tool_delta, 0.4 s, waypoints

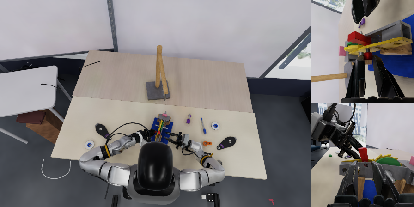R 81 931 323, -93 -16 32, 33 -9 94, 21. L 14 939 344, 80 39 45, -15 86 -48, 12. Camera 1041, 2 87 49, 100 -2 0

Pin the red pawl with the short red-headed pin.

R500503497500500500499 L506500506500500501488
